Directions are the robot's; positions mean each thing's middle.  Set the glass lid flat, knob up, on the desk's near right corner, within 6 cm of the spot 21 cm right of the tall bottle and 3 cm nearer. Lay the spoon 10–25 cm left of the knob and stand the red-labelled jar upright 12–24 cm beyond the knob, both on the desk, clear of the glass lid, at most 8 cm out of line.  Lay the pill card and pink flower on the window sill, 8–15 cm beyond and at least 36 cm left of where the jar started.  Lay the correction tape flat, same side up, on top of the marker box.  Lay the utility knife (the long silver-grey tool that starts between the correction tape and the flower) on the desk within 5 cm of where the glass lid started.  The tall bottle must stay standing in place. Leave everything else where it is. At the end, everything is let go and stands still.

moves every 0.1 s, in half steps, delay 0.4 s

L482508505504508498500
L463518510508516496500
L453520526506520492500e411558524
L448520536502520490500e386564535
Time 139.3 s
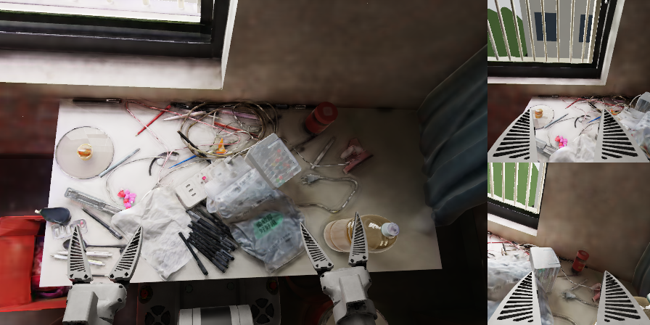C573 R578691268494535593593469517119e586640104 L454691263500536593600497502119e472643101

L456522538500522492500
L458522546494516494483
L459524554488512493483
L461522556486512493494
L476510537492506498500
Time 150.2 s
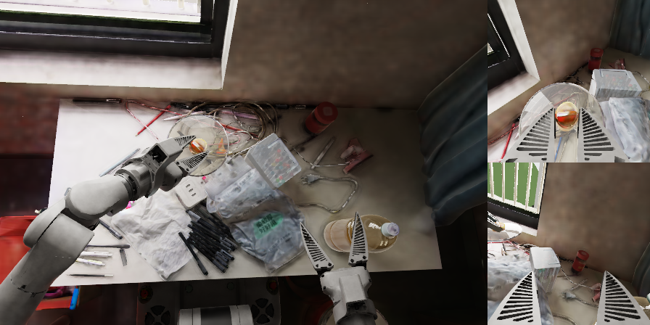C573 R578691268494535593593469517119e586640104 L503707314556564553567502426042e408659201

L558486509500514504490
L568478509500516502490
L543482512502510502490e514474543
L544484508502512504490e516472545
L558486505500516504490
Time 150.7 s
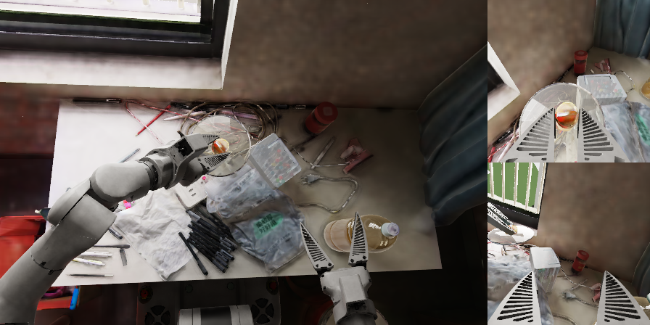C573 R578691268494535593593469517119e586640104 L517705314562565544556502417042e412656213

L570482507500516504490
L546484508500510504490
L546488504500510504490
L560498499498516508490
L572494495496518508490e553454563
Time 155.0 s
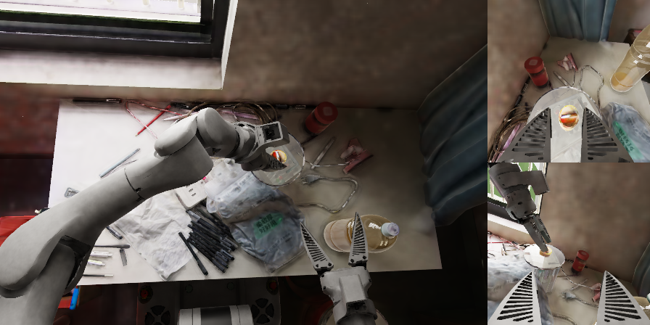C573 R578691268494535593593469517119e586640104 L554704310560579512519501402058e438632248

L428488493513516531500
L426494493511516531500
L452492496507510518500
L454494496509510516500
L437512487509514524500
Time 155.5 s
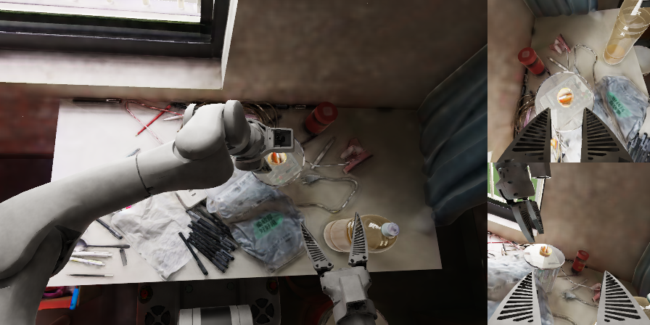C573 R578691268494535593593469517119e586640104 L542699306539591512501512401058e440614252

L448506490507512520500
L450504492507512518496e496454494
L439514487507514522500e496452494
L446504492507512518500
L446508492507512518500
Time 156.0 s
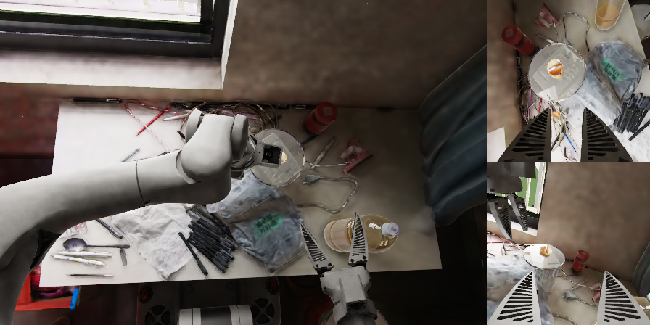C573 R578691268494535593593469517119e586640104 L528701303523596514487518402058e439604252

L439518487507514520500
L443516487507512518500
L443518487507512518500
L437522487507512520500e504470494
L435522485507512520500e506470494
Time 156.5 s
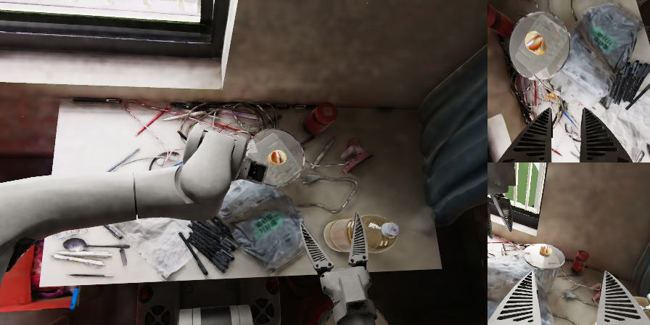C573 R578691268494535593593469517119e586640104 L514705300507598518474520406054e438595251

L464506494505508512500
L464508494504508510495
L444520491505510514495
L435526487505510516500
L458514492503506512500
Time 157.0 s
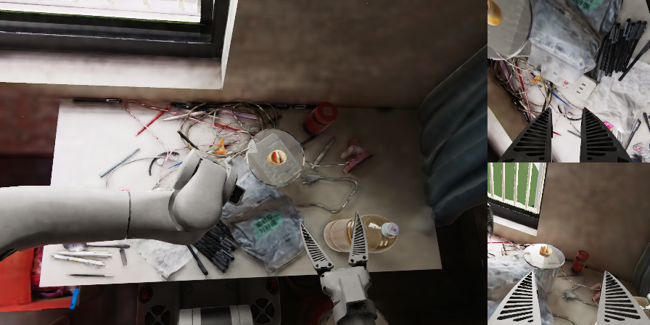C573 R578691268494535593593469517119e586640104 L498712296492597524459519411054e438590249

L458512494504504510500
L444520489503506512500
L435524487503508512500
L456514494502504508500
L458512494500502506500
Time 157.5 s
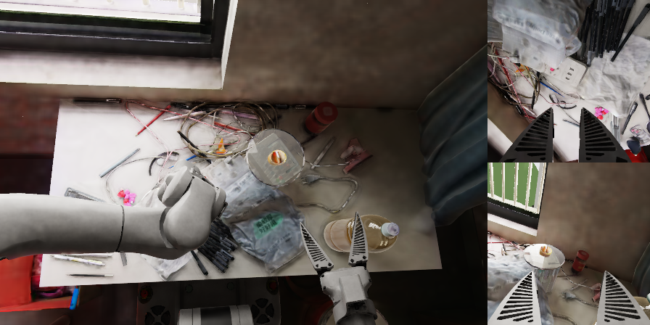C573 R578691268494535593593469517119e586640104 L485717293483594528450516415049e437588249

L442520491500504508500
L435524487500504510500
L460512492502502506500
L458512494500500504500
L438518493
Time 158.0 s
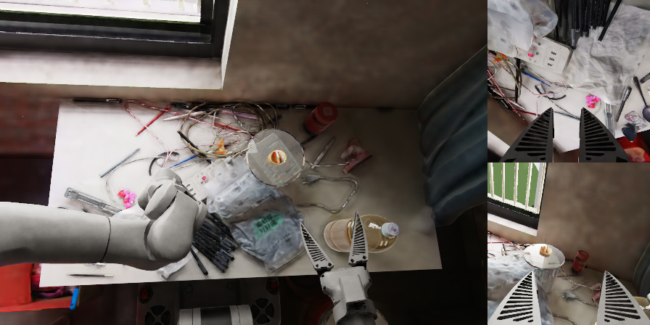C573 R578691268494535593593469517119e586640104 L472723291476592530445513417049e435588248

L432522491496498504500
L458512494
L456510498498496500500
L440516493494494498500
L430518493494492498500
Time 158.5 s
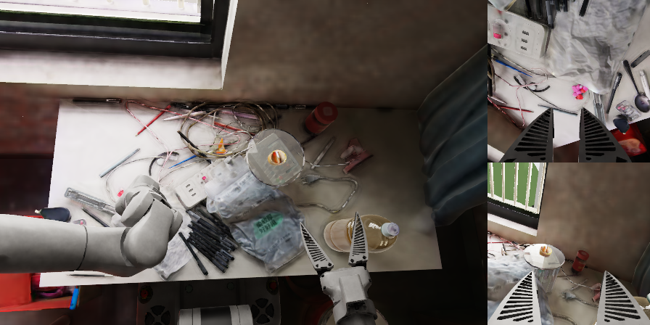C573 R578691268494535593593469517119e586640104 L457728288471591529443509418049e430589245

L454510500498494500500
L454512498494490496500
L442518495490488492500
L438518493492486492500
L454512494494488494500
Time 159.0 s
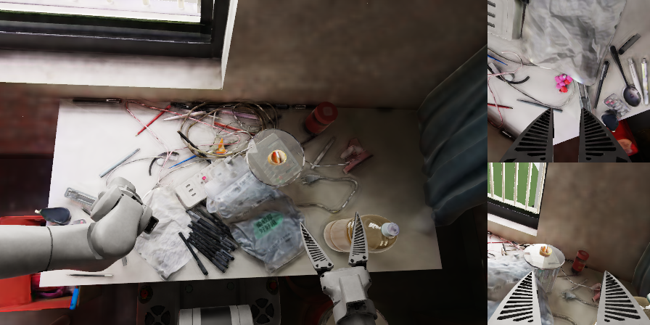C573 R578691268494535593593469517119e586640104 L444733285471593524447505416049e422589241

L464514494492486494500
L468514495492486492500
L474514495494488492500e475514481
L478514493494490494500
L482512493496492494500
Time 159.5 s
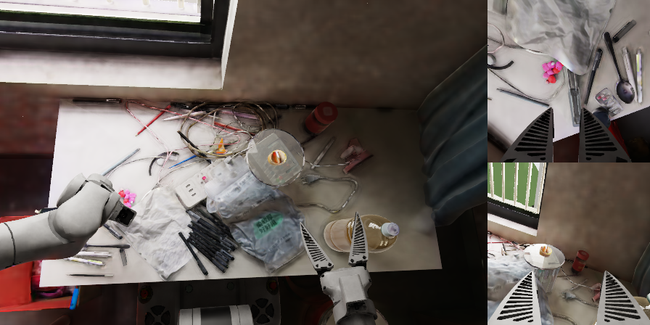C573 R578691268494535593593469517119e586640104 L432737284474595516455502411049e414590235

L486510493496492496500
L490506494496494498500
L494508494496494496500
L496510494496494494500
L494512496496492496500
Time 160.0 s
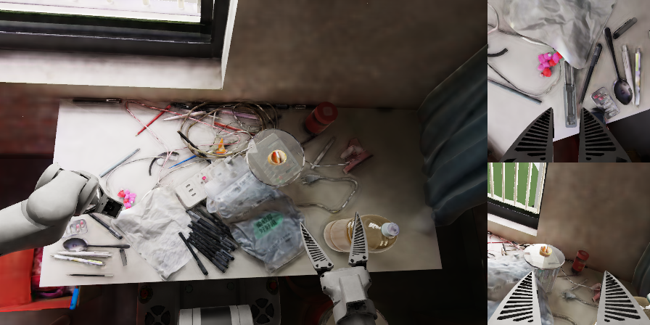C573 R578691268494535593593469517119e586640104 L427739284479597510462501407049e410592231

L496512496496492496500
L498508496
L498504496
hold
hold
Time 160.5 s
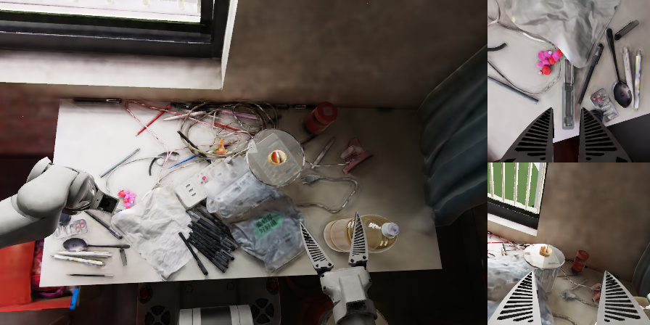C573 R578691268494535593593469517119e586640104 L426741283482598507467500405049e409593230

hold
L500516498500502500500
L502528498
L500538498
L500540500500502500500
L502532496
L502522496
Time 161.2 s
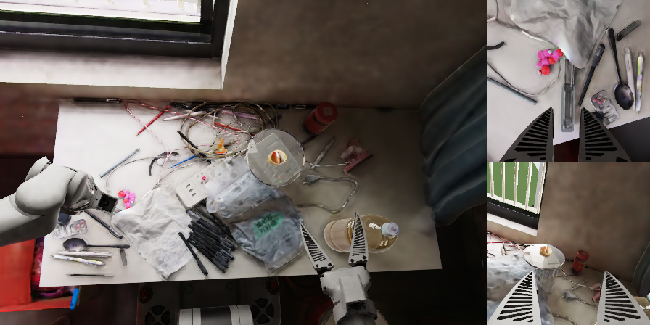C573 R578691268494535593593469517119e586640104 L425744283483598506468500405049e409595231

L502512498498502500491
L502504498498502500491
L502500500500500500483
L502500500500500500483
L502500500500500500483
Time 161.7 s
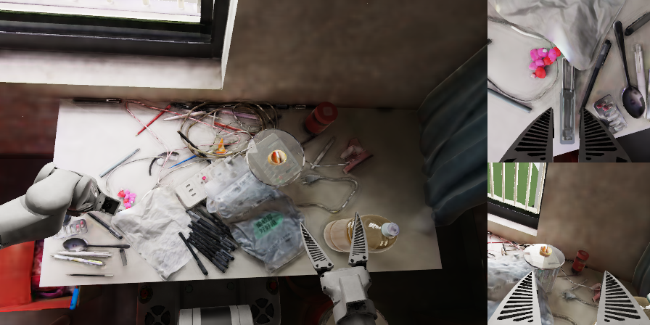C573 R578691268494535593593469517119e586640104 L425751283483598506467500406046e410599233

L502500500500500500483
L494496502500500500491
L488490505500500500491
L476474509500500500491
L469460513
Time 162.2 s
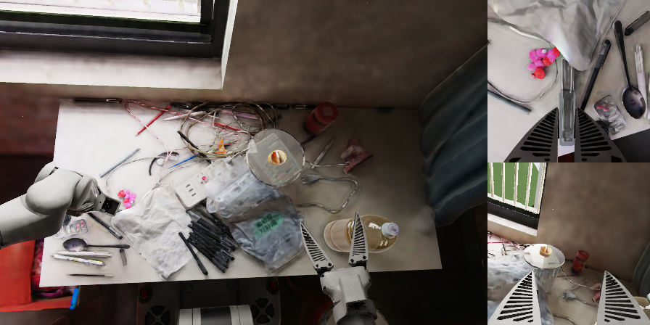C573 R578691268494535593593469517119e586640104 L425751283483598506467500406029e411599234

L475442515
L481432513
L492456510e481486473
L498482508e489500485
hold
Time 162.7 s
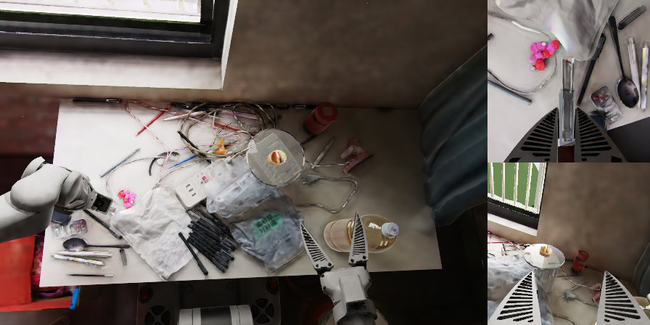C573 R578691268494535593593469517119e586640104 L421746284483598505467499406029e408596231

hold
hold
hold
hold
L493484514502502494490
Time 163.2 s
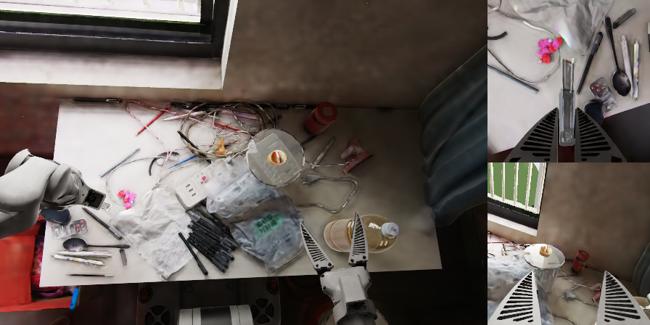C573 R578691268494535593593469517119e586640104 L420739285483598506467500406029e405593226

L489468528507506486490
L480468551507504484490
L477476567503502486490
L477482571501500486490
L484492543498500492490
L490504544494494498490
L499510560490490498490
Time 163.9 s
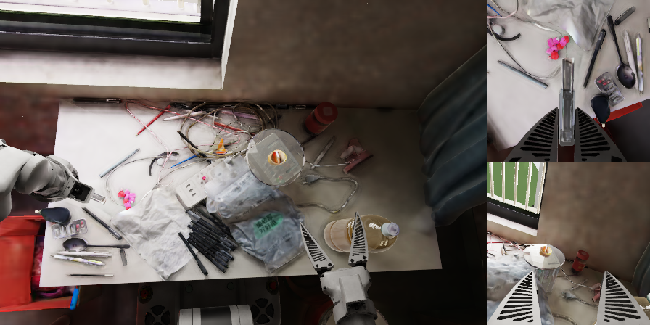C573 R578691268494535593593469517119e586640104 L418735290491599509464505407029e403592222

L499516568490488500490e567544577
L500516542492492500490e548538550
L501534532496492508490
L504540548497490514490
L507540554499490514490
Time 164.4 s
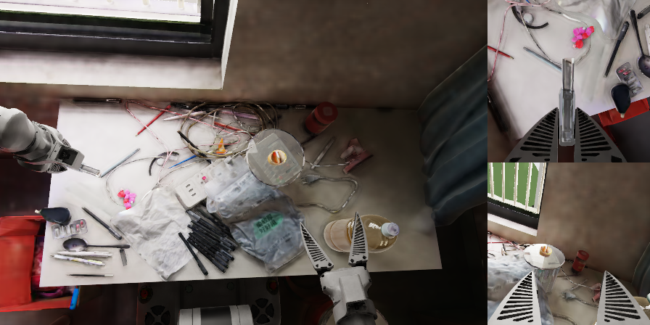C573 R578691268494535593593469517119e586640104 L414732308497600506469505405028e412595234

L508534538499492512490
L507534518500496508490
L506534510502498506490
L504532508
L502526506502498504490
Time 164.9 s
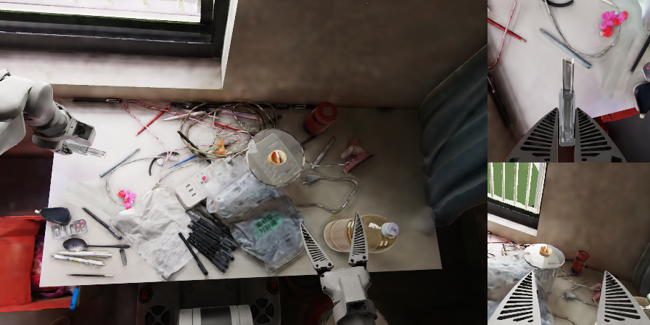C573 R578691268494535593593469517119e586640104 L413739320488599503477500403028e427606246

L502520506
L500516504502500504490
L502512504
L502510502
L500510504
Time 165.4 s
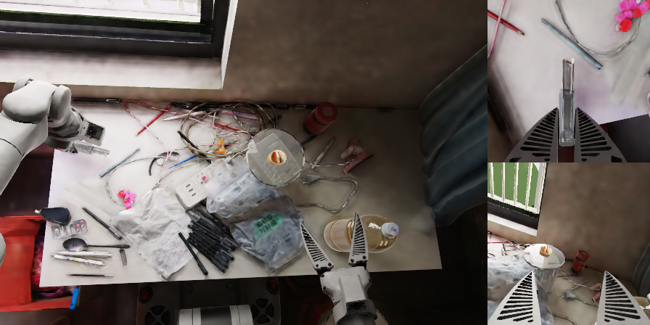C573 R578691268494535593593469517119e586640104 L414746322484599503479500402028e433612250

L500510504
L504510504
L504506504500500500518
L504502504500500500518
L504500502500500500513
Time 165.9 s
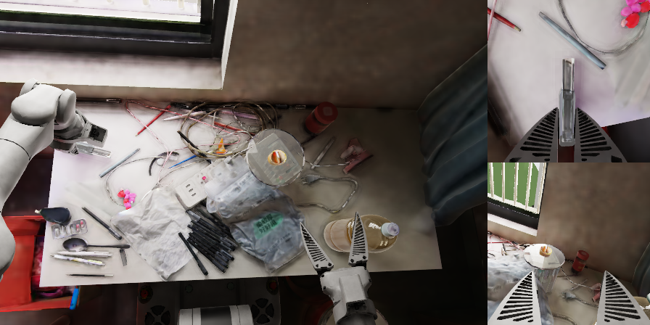C573 R578691268494535593593469517119e586640104 L413749322482598503479500402028e435614250

L504500500
L504500502
hold
hold
L504498502
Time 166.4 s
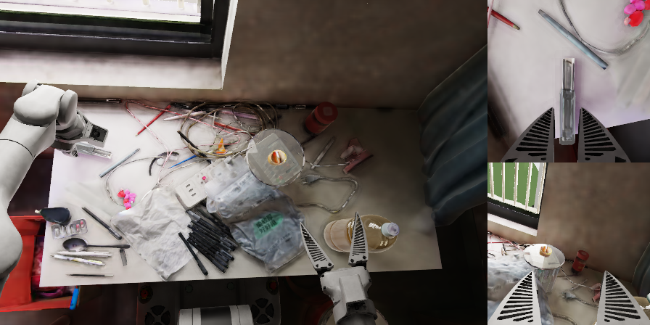C573 R578691268494535593593469517119e586640104 L413750323482598503479499402045e436616251

L504498502
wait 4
R491504514496492500500 L502472500
R485508527492484500500 L502444500
R478504541490478500500 L494426504
R474502547488474499500 L492422506
R478498541492478500500 L492436504
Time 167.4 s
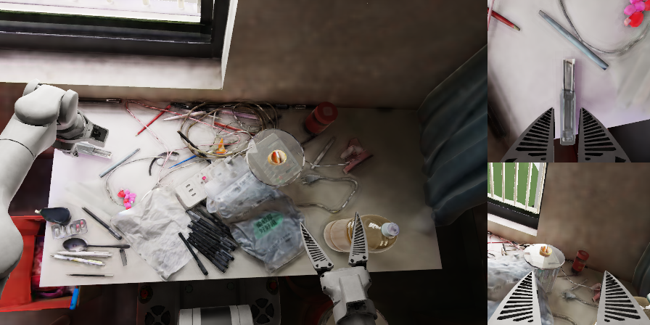C573 R577692269494536593593469519119e587642106 L414750323482598503479499402045e435614250

R476498547492476498494 L492466504
R472508553486470497494 L490490502
R469504563486468495477 L490500500
R469500565486468495480 L490500498
R469496567486468493470 L492500498
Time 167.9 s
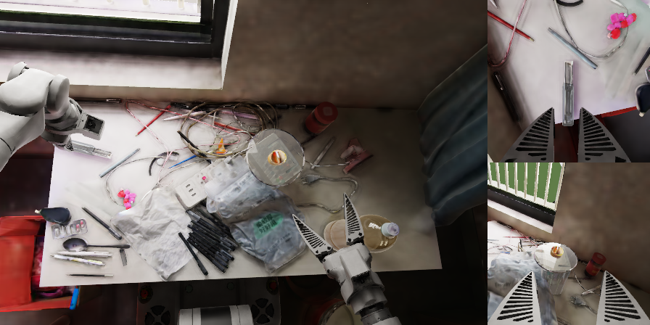C573 R572694277476545586587471539117e598659120 L415735323483598503479500402045e430603248

R471492571486468491479 L492500500
R467492571484470491488 L492500500
R471490573482472491500 L492502500
R488484553490484494500 L494502500
R496482552490490494500 L494502500
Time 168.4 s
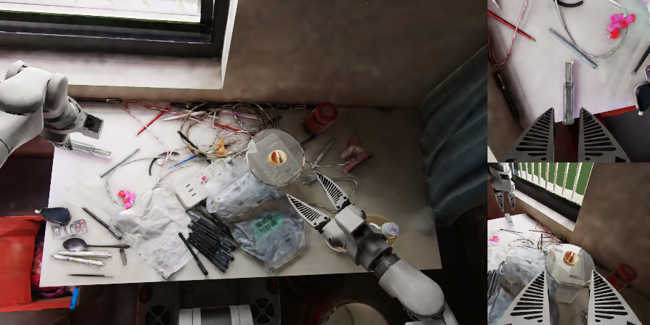C573 R563698290455558568571478567073e617673156 L415734323483598503479500402045e430602248

R476498539482486493500e527446615 L494502498
R490484552488488491500e523440609 L494502498
R502484550490490492500 L496502498e508492502
R498494536488492493500 L494502498e508492502
R499492532490494494500 L504494508
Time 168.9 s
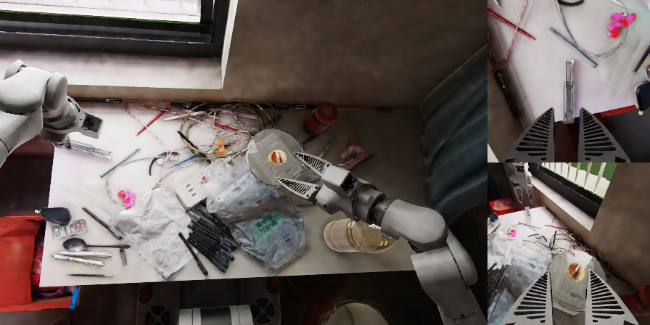C573 R554700301446570547555487582066e628667191 L414734323483598503480500402045e430602248

R499492528492494496500 L502496504
R503488526496498496500
R503492520498498496500
R502502510496496498500e503480520
R502504508496496498500e503480518
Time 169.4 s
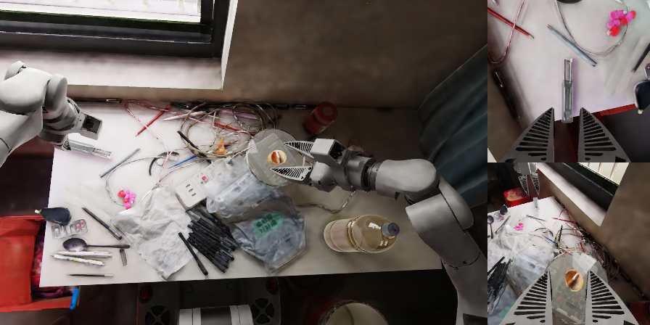C573 R551702307447578532546496588066e630657211 L414734322482598503479499402045e431602248

R504502510496498498500
R500502506496496498500
R500500508
R500496508
hold
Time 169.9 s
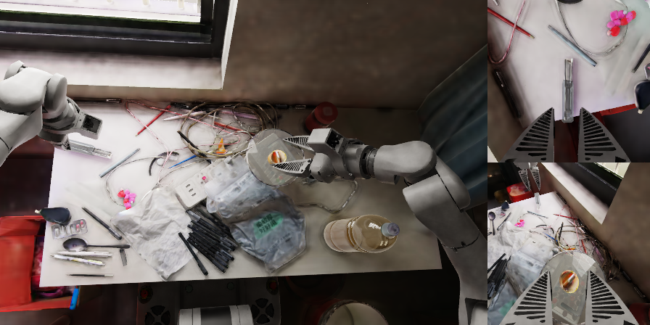C573 R551703309448581526544499590066e629652218 L414734323482598503479500402045e431602248

hold
hold
R502516500
R504530498
R504544496
